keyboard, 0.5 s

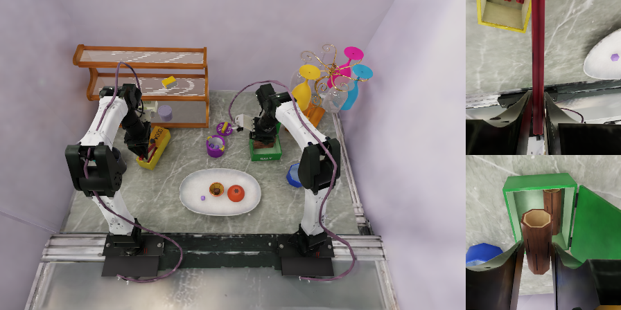R 166 854 551, -23 97 7, -5 -9 99, 28. L -278 818 447, 15 98 -10, 99 -15 1, 11. Camera 976, 4 87 48, 100 -5 0

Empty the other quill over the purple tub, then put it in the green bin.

R> a12 f3 w12 i1 e1 j2 x28 L> d1 f29 s25 e4 j2 x11
